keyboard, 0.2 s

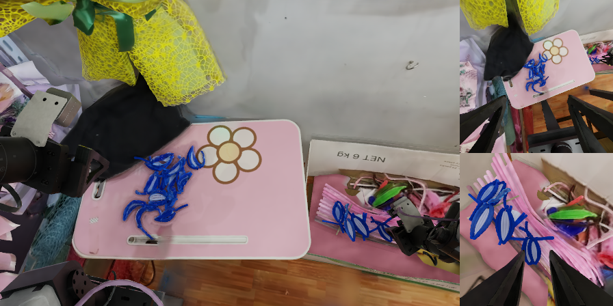R 376 906 185, -24 87 43, 88 0 48, 35. L -283 402 203, 19 88 45, 93 -1 -37, 89. Camera 1030, -9 89 44, 99 10 0

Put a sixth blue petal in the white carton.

R> r7 z25
